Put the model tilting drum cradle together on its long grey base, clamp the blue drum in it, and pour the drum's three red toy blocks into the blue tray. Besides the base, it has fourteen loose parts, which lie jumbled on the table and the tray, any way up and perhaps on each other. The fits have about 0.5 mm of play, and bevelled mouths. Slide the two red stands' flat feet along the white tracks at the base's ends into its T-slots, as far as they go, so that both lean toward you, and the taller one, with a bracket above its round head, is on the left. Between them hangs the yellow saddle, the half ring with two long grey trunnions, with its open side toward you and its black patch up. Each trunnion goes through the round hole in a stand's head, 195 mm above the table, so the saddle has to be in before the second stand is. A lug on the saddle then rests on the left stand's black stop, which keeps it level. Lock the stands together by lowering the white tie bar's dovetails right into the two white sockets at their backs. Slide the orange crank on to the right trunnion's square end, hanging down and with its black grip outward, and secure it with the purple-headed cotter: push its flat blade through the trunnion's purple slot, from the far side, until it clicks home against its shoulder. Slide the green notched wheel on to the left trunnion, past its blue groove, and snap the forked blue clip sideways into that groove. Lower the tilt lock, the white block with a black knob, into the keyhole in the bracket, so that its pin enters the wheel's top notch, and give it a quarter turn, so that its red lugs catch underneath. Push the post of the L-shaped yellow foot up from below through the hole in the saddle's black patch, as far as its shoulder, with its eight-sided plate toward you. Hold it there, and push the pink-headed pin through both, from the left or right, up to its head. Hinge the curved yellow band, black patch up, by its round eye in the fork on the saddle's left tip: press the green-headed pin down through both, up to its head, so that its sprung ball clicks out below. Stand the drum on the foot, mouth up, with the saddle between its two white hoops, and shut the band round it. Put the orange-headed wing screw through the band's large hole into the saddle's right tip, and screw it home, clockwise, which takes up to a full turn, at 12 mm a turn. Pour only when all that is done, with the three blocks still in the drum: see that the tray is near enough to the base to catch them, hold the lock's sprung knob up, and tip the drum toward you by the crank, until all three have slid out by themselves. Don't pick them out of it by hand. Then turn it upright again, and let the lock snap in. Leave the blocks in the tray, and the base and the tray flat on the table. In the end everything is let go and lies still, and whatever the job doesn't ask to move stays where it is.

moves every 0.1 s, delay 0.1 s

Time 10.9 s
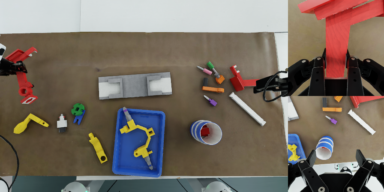C583 R601624268497600491599502487088e605576158 L344694303499600503594500534034e384600191

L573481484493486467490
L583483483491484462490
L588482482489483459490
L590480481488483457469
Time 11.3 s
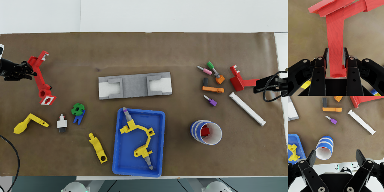C583 R601624268497600491599502487088e605576158 L364690297528596497584477549026e384598189

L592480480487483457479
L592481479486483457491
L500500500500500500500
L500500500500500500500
